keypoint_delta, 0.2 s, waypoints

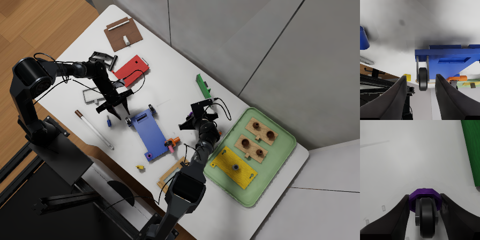R 57 1139 267, -21 86 47, 95 5 32, 40. L -241 1121 273, 37 70 -61, 86 0 52, 38. Camera 1191, 0 98 22, 100 0 0

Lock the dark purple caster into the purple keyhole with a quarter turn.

R465484499525507490449506467 L500500500495500498503500502
